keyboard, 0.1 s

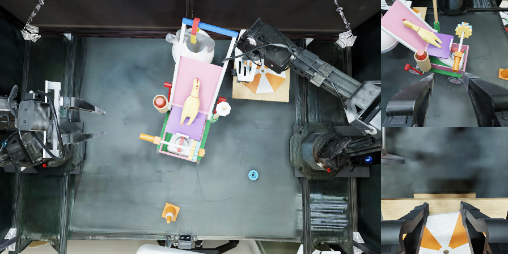R 163 740 257, 0 100 -1, 8 1 100, 39. L -195 521 52, 87 50 0, 0 0 -100, 36. Camera 855, 2 100 8, 100 -2 0

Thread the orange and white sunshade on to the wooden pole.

R> f2
